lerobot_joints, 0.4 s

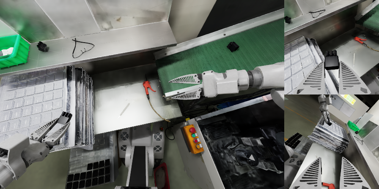R joints -45 -65 -42 -77 36 35 78, 504 -169 463, 8 88 -48, 83 21 52, 62. L joints 138 27 -52 -162 -39 66 -16, 364 350 391, 73 -9 -67, -29 -94 -18, 46. Camera 308 -35 890, 37 2 -93, 0 -100 -2
{"right_j1.pos": -45.4, "right_j2.pos": -65.3, "right_j3.pos": -41.8, "right_j4.pos": -77.3, "right_j5.pos": 36.2, "right_j6.pos": 35.2, "right_j7.pos": 77.9, "right_grip.pos": 52, "left_j1.pos": 138.3, "left_j2.pos": 27.3, "left_j3.pos": -52.2, "left_j4.pos": -162.4, "left_j5.pos": -38.9, "left_j6.pos": 66.3, "left_j7.pos": -15.5, "left_grip.pos": 38}

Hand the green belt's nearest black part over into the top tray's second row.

{"right_j1.pos": -44.6, "right_j2.pos": -66.2, "right_j3.pos": -42.5, "right_j4.pos": -77.6, "right_j5.pos": 36.5, "right_j6.pos": 35.9, "right_j7.pos": 76.8, "right_grip.pos": 53, "left_j1.pos": 127.7, "left_j2.pos": 18.9, "left_j3.pos": -56.2, "left_j4.pos": -157.2, "left_j5.pos": -74.3, "left_j6.pos": 79.5, "left_j7.pos": 22.1, "left_grip.pos": 29}
